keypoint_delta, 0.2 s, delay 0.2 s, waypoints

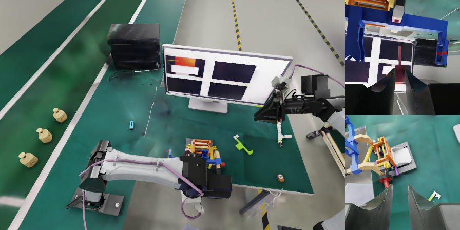R 326 589 446, -89 38 24, 34 23 91, 21. L 56 641 304, 4 77 64, -99 11 -7, 13. Camera 869, 0 79 61, 100 0 0

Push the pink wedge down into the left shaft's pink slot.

R500500499501500505498498497 L509526480513482518487489511
